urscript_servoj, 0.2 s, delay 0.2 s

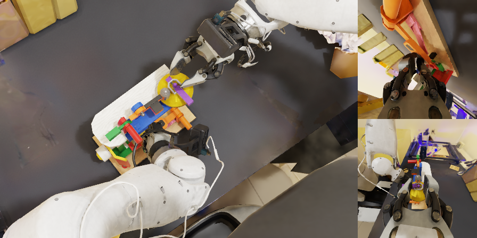R joints 21 -40 -40 -81 -40 -54 -45, 438 -110 290, -6 98 -20, 100 8 6, 29. L joints -11 -98 49 -92 49 11 -60, 446 -19 60, 72 -6 -69, -56 54 -63, 0. Camera 208 46 1001, 22 -15 -96, -56 -83 0
servoj([0.3715, -0.7052, -0.6960, -1.4134, -0.6986, -0.9366, -0.7826]) # right
rq_move(194) # right
servoj([-0.1979, -1.7108, 0.8494, -1.6074, 0.8639, 0.1973, -1.0463]) # left
rq_move(255) # left

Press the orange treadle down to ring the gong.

rq_move(195) # right
servoj([-0.2407, -1.6912, 0.8293, -1.6639, 0.8524, 0.1899, -1.0555]) # left
